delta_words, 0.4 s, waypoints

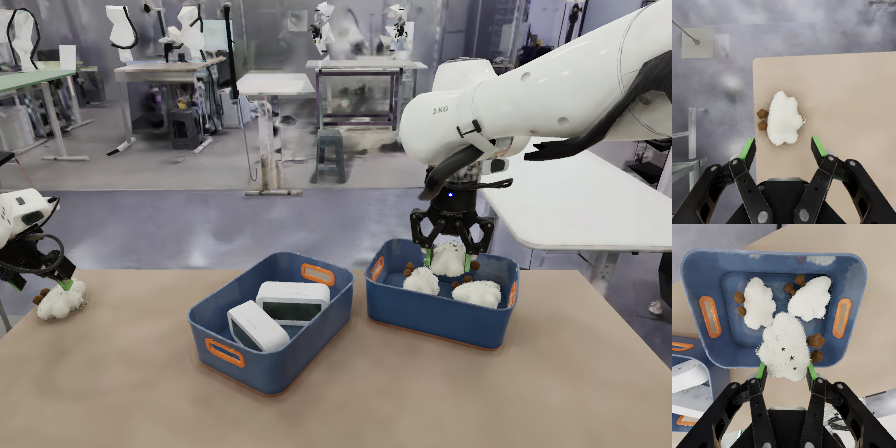R 201 411 698, 3 100 -1, 93 -3 -35, 56. L -563 485 735, 1 90 43, 100 0 -1, 83. Camera 556, 0 43 90, 100 0 0

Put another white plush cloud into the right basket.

R left 2 down 87 away 2 tipaway 1 tipleft 1 close 41 L down 48 away 1 tipaway 2
